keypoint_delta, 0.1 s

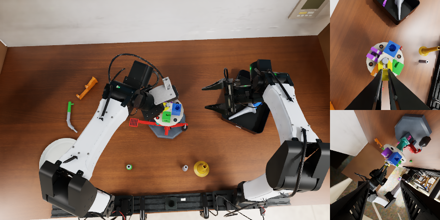R 144 667 307, -92 38 7, 20 63 -75, 64. L -14 703 291, 46 86 19, 39 0 -92, 12. Camera 903, 0 93 37, 100 0 0

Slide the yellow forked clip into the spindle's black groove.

R500500500499498504501503497 L503500501496499512505499489
